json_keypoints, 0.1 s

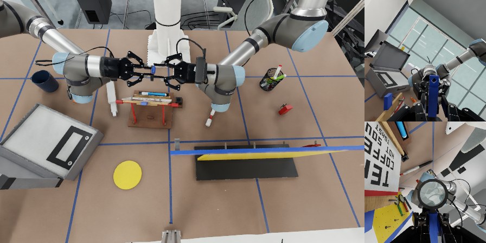R 391 -72 274, -1 99 -17, -84 8 54, 20. L 410 -43 299, -9 -100 2, -83 8 56, 40. Camera 849 3 804, -41 7 -91, 6 100 5
{"right": {"points": [392.1, -189.8, 293.9, 407.6, -73.3, 262.7, 374.2, -69.9, 284.5]}, "left": {"points": [421.0, 76.2, 296.6, 385.5, -40.8, 315.4, 435.2, -45.9, 281.9]}}

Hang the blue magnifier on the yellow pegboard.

{"right": {"points": [391.9, -189.7, 293.8, 399.1, -72.3, 268.0, 382.3, -70.6, 279.0]}, "left": {"points": [421.0, 76.2, 296.7, 402.0, -42.5, 304.3, 418.7, -44.2, 293.1]}}
